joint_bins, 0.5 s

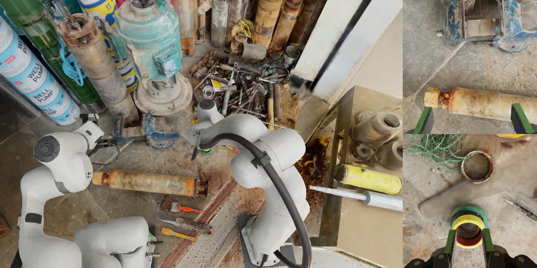R joints 36 16 -11 -130 6 146 18, 490 -77 93, 0 1 -100, 7 -100 -1, 29. L joints 5 -63 7 -160 2 127 11, 351 365 403, 48 0 -87, 0 -100 -1, 85. Camera -85 -25 1213, 48 -2 -88, -8 -100 -2

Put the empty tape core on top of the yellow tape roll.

116 145 130 147 131 125 118 85 128 128 128 128 128 128 128 255
